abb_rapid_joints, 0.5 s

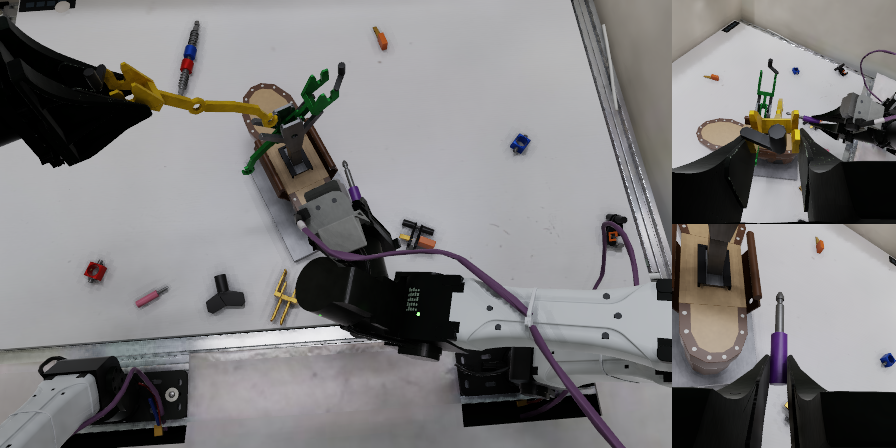R joints 74 75 40 -1 64 9, 223 -67 160, 96 9 -26, 19 -89 40, 13. L joints 1 62 74 -23 65 -1, 256 152 402, 42 -90 -7, -89 -43 18, 35. Camera -30 -28 804, 33 -1 -94, -7 -100 -1
T_ROB_R: MoveAbsJ [74.3,75.2,40.1,-1.3,64.4,8.8], vmax, fine, tool0;
T_ROB_R: g_MoveTo 13.4;
T_ROB_L: MoveAbsJ [0.5,61.6,74.3,-22.7,64.9,-1.5], vmax, fine, tool0;
T_ROB_L: g_MoveTo 34.6;

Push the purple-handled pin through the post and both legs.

T_ROB_R: MoveAbsJ [82.8,77.1,50.5,-5.1,68.4,-13.6], vmax, fine, tool0;
T_ROB_R: g_MoveTo 0.0;
T_ROB_L: MoveAbsJ [-1.1,61.1,64.7,-12.0,65.2,8.6], vmax, fine, tool0;
T_ROB_L: g_MoveTo 0.0;
